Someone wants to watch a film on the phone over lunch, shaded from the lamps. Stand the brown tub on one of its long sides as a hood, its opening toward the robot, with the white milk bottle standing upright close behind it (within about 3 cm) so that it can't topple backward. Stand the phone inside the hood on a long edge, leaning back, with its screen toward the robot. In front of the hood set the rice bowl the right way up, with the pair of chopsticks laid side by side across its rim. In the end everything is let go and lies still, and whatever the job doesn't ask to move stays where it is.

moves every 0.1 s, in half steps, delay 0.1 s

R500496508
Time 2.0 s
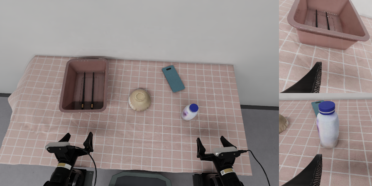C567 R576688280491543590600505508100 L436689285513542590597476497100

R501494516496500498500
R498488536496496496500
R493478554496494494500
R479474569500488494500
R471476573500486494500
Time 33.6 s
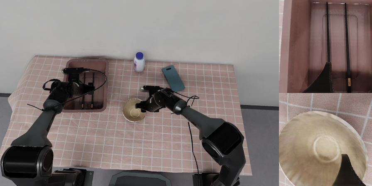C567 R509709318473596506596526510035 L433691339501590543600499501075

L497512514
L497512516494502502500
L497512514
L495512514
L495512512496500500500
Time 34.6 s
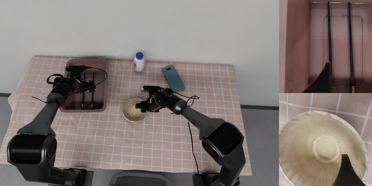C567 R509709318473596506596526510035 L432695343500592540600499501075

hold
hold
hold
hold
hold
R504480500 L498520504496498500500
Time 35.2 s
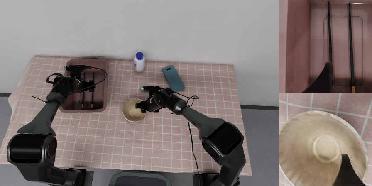C567 R509709318473596506596526510035 L432695343500592540600499500075

R506460498 L496540506494496500500
R517440513504498500500 L492564510492494500500
R523422529508498498500 L491578514494492500500
R522432531508498500500 L493558514498494500500
R528458547510496496514 L492550510500494500500
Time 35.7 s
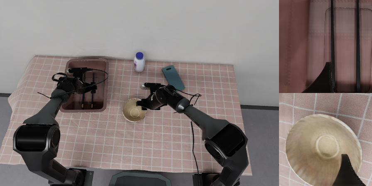C567 R510703320473596507596526511035 L431705344500594534600499503075

R535482562512494495514 L494546508500494500500
R542492578516492493508 L494552508498494500500
R533500556512492493500 L494538504
R535504556512492493511 L496528504
R539504564514492493510 L498520504
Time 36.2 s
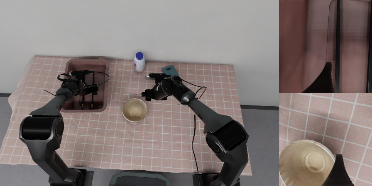C567 R517700332475596513596523516054 L431714345499595531600499506075

R544504576516492493506 L498522504
R537500564514494493500 L498518502
R539500564514494493511 L498516502
R543502568516492491510 L500516500
R550504578518492491505 L498516500
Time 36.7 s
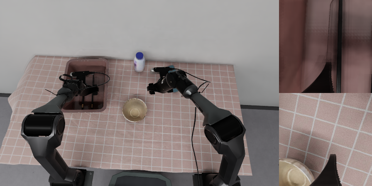C567 R524703344477596518596518522069 L431717346499595532600499506075

R543502562514494493500 L498512500
R547502562514494491511 L500510500
R551502564516492491511 L500508498
R559502571518492489505 L500510498
R549500558514494491500 L500510496
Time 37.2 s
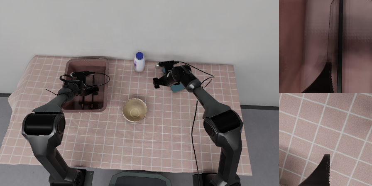C567 R533706354481595524596513526079 L430718347499595533600499506075

R551500556514494491510 L500510496500500500460
R557502557514494489510 L500510496500500500460
R563504563515492487505 L500510494500500500460
R550500550514494489500 L500508494498500500466
R548498544512496491505 L500494492498500500479
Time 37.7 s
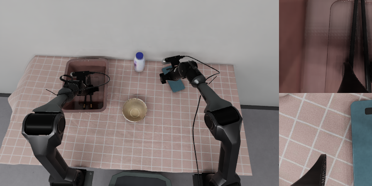C567 R545709365486594530595505531089 L430718347499594534600499506016

R544496542512496491505 L500482490496500500493
R532494535510496494500 L500482490
R519492523508498496500 L500468492
R511490516506498498500 L500458496
R505486512 L500452500
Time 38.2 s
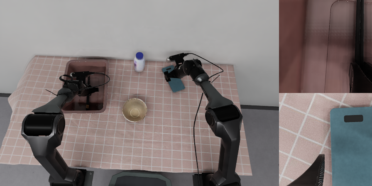C567 R550710369488594532594501533093 L430716346499595531600500506011

R505488512 L500454504
R505488512 L500458506
R504490510 L500458508
R504494506 L500458510
R502496502 L500458510
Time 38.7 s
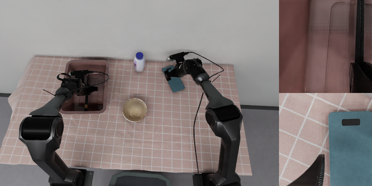C567 R550709370488593534594500533093 L430712345498595530600500506011

L500460510
L500466508
L500470510
L500474510
L500476510506500500500
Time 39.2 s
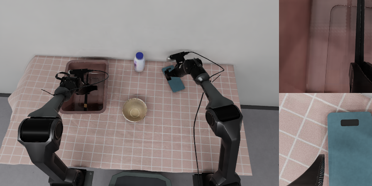C567 R550709370488593534594500534093 L430710345498595530600500506011

L500476510506500500500
L500476510
L500480508
L500488504
L500494502
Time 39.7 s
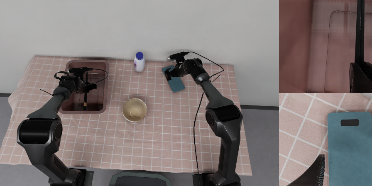C567 R550709370488593534594500534093 L430707346498595532600500506011

L500498500
hold
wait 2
L502478498
L500454498
L508426498500504500500
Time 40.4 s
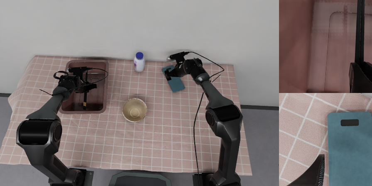C567 R550709370488593534594500534093 L430704346498595532600500506011

L516410497500508500500
L540432492498524500500
L561460487498536502500
L581486482498546502500
L587494482500550502500
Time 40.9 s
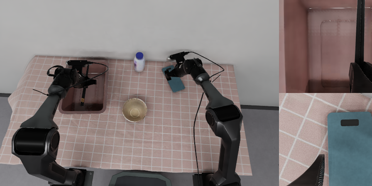C567 R550709370488593534594500534093 L437692345503594533600500491011

L587492480500550502500
L585494476500550502500
L585494472500550502500
L583494470502552502500
L582494466502552502500
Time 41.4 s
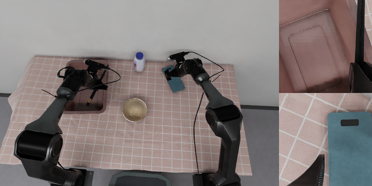C567 R550709370488593534594500534093 L453688342513594532591502458011

L582494462502552502500
L580496460502550502500
L578498458502550502500
L578500454502550502500
L576502452502552502500
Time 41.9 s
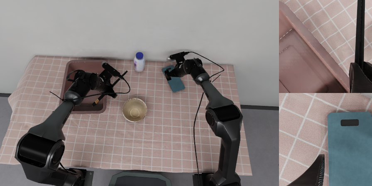C567 R550709370488593534594500534093 L468686337523593529571505429011

L576504450502552502500
L574508448502552502500
L572514447500550502500
L569520443498550502500
L567534441496550504500
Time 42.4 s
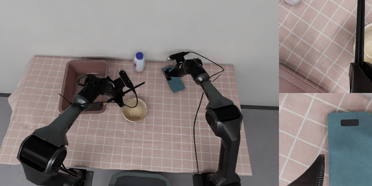C567 R550709370488593534594500534093 L482686328532592522542508410011

L563546441492548506500
L544542454492534506500
L530552463488524507500
L521556469488518507500
L519560471486516507500
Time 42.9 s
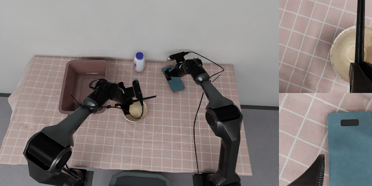C567 R550709370488593534594500534093 L491690322534593514521507402011

L515554473488514507500
L511548479492508504500
L507542484494506502500
L506538490
L508536492
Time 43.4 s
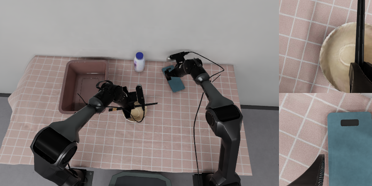C567 R550709370488593534594500534093 L492698319532595506514502401011

L506532494
L506532494
L504532494
L504528494
L504524494496500502516
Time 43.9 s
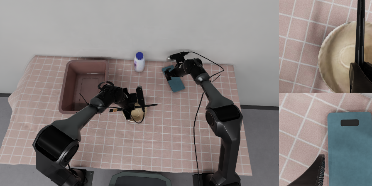C567 R550709370488593534594500534093 L492701319532594506513502401011

L504520494496500502516
L504518494498500502510
L504516494
L504514494
L504514494
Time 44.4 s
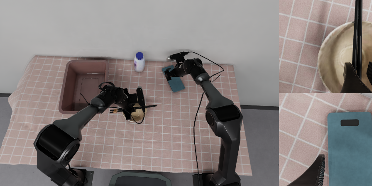C567 R550709370488593534594500534093 L493702319532595506513502401026

L502510496
L500506498
hold
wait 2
R492514508 L500488500
R487528517 L500478500
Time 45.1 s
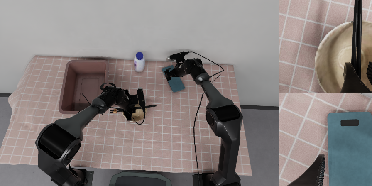C567 R550709371488593535594500534093 L493704318531595505513501401026

R485544521498498500500 L498462500498496498500
R487560519 L498444504496492496500
R490556510 L498446510490482490505
R492546504 L497456514485470485505
R492532502 L495466518481462481507
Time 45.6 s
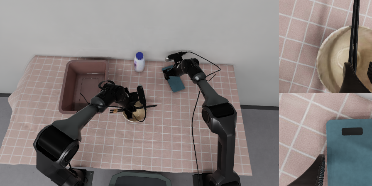C567 R549715374488593534594500534093 L494699319533594504519498402029

R492522502 L497470522479458477505
R492516502500498500480 L499472520481464481505
R492514500500498500480 L499476518485470483500
R494514500500498500470 L499480514487476487500
R496514500500500500480 L497482514487478487500
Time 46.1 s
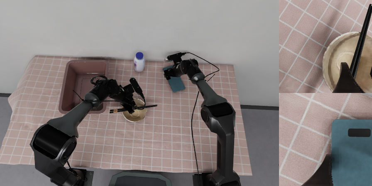C567 R549716375488593534594500534073 L493695322544590504543483411036

R496504500500500500483 L497482514485478487506
R496496500500500500483 L499482516485478487506
R498490498500500500483 L499484514487480487500
R498490498 L498486510492486490500
R498486498 L498488506494492492500
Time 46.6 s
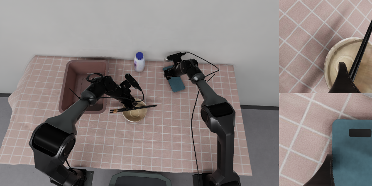C567 R549716375488593534594500534073 L493693324549587504553473420041

R498480498 L498490504496494494500
R498474498 L498490506496494494500
R498470498 L498490506494494494500
R498470500 L498490504496494496500
R498474500 L498490504
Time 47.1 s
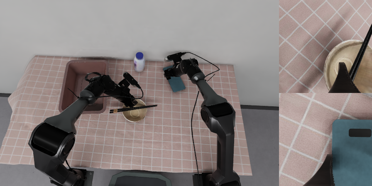C567 R549716374488594533594500534073 L493693325551586504555471422041

R498476500 L498490502
R498476500 L500490502
R498476500 L500490502
R498476500 L500492502
R496480500 L500494502
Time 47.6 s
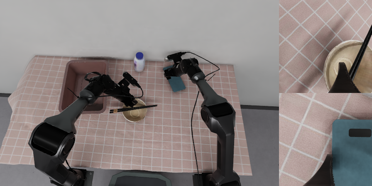C567 R549715374488594533594500534073 L493692325551586504556470423041

R496484502 L500496500
R498492500 L500496500
hold
hold
hold
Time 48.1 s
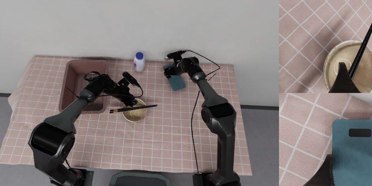C567 R548712375488593534594499535073 L493692325552585503556469423041

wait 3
L502496502496496496500
L504492506494490492500
R492492498498502506490 L507486512485480487507
R482480499499504514490 L511484516481472481507
R464458498499510526490 L513480517477468477508
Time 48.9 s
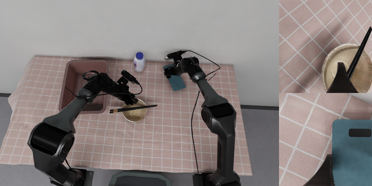C567 R548712374488593534594500534073 L493690326556583504559463428046

R448436498500514538490 L515482519473466475505
R458446502501512530490 L511490514479476483500
R454440500500512534490 L509490514479476483505
R450438498498514538490 L509488518477474481505
R458450498498510532490 L507492514481480485500
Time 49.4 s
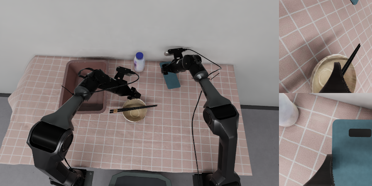C567 R539703373471590534594520526073 L496685330567574506566444449056

R452442498498510536490 L507488518481478483505
R448436496496512540490 L507484522479476479505
R460450498496508532490 L507488518481480483500
R456444498494510536490 L505484520479478481505
R450438496494510540490 L505482522477476479505
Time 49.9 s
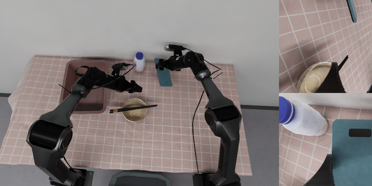C567 R530693373456583534590540518073 L497680334575566509565431467062

R442430493490510547490 L503474528473472473507
R438424493488510551490 L504472532473470471505
R440424493486508551490 L500468536471470469507
R441426491486508551490 L498466536473472469505
R443430491484508551490 L496466538472472467508
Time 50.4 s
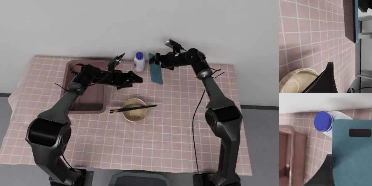C567 R519682371435569532574566507073 L497673340584552516554416493073

R446434493482506551490 L494464538472474467506
R450438494480506551490 L492462540470474465507
R454440494478504551490 L488462541470474465505
R458450496476504551490 L484460541472476465507
R460458498474502549490 L482460541472476465505
